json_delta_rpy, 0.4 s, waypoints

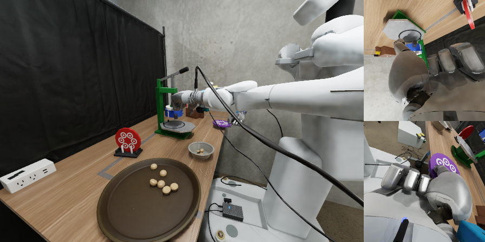R 262 -258 32, 53 84 -10, 12 4 99, 8, tips -15 -149 239, -14 -164 239, -3 -140 142, 17 -141 135, 35 -148 125. L 512 172 227, 38 -32 -87, 92 7 37, 93, tips -73 113 223, -75 225 223, -30 149 127, -9 151 124, 10 157 116. Camera 279 780 407, 33 -88 -34, -94 -35 -1

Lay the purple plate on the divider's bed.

{"right": {"position": {"x": 70.4, "y": 87.3, "z": 63.3}, "rotation": {"roll": -0.2, "pitch": 1.5, "yaw": 4.3}, "grip": 0.00}, "left": {"position": {"x": -0.1, "y": -0.1, "z": 0.0}, "rotation": {"roll": 0.0, "pitch": 0.0, "yaw": 0.1}, "grip": 0.98, "thumb": {"thumb_x": 0.0, "thumb_y": 0.4, "thumb_z": 0.1}, "index": {"index_x": 0.3, "index_y": -0.8, "index_z": 0.2}}}
